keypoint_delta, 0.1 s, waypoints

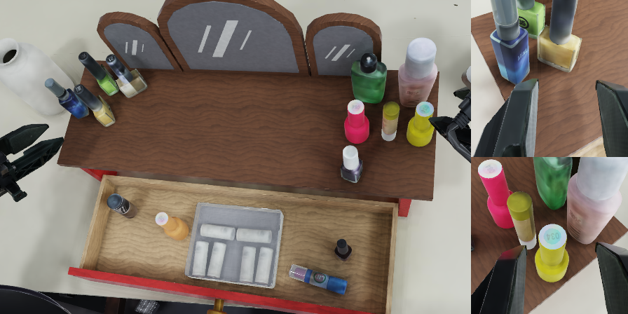R 97 502 227, -55 58 60, 74 1 67, 31. L -363 536 262, 58 45 68, 77 -4 -64, 28. Camera 709, -21 91 36, 97 23 0

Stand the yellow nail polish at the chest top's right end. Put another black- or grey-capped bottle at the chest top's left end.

R500501501496499495502500501 L492541478539496430556493465
